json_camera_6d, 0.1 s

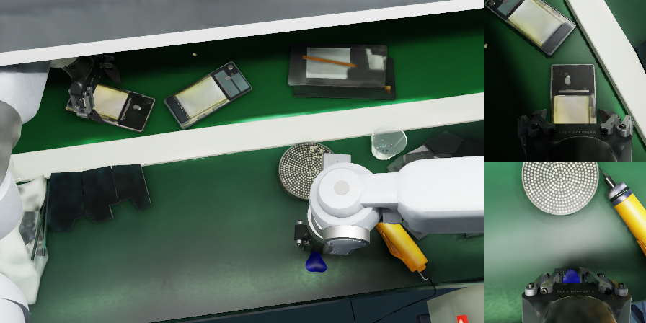R 130 154 1002, 0 36 93, 100 8 -3, 25. L -258 -115 1116, 22 41 88, -31 89 -34, 87. Camera 1002, 0 -36 -93
{"right": {"position": [0.130, 0.154, 1.002], "rotation": [0.085, -0.930, 0.358, 0.996, 0.079, -0.032], "gripper": 0.025}, "left": {"position": [-0.258, -0.115, 1.116], "rotation": [0.927, 0.197, -0.319, -0.306, 0.889, -0.340], "gripper": 0.087}}

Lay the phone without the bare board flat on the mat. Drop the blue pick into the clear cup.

{"right": {"position": [0.132, 0.163, 1.000], "rotation": [0.084, -0.929, 0.360, 0.996, 0.078, -0.033], "gripper": 0.024}, "left": {"position": [-0.258, -0.114, 1.117], "rotation": [0.930, 0.188, -0.316, -0.297, 0.892, -0.342], "gripper": 0.087}}
